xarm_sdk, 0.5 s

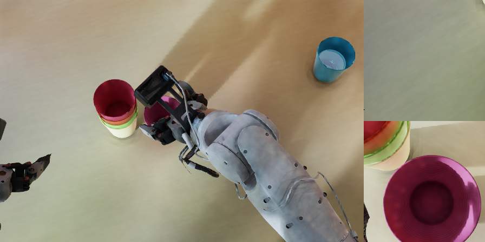R 555 -86 97, 66 39 -64, 51 -86 1, 102. L 522 179 174, 66 -39 -64, -52 -86 0, 102. Camera 179 -12 1037, 34 -10 -94, -29 -96 0
right.set_servo_cartesian([554.6, -86.2, 96.8, 179.2, -50.2, 31.3])
right.set_gripper_position(724)
left.set_servo_cartesian([521.8, 179.2, 174.2, -179.9, -49.9, -31.1])
left.set_gripper_position(722)

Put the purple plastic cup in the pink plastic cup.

right.set_servo_cartesian([552.1, -85.0, 77.8, 179.7, -50.0, 31.3])
right.set_gripper_position(460)
left.set_servo_cartesian([521.8, 179.3, 174.3, -180.0, -49.9, -31.1])
left.set_gripper_position(724)
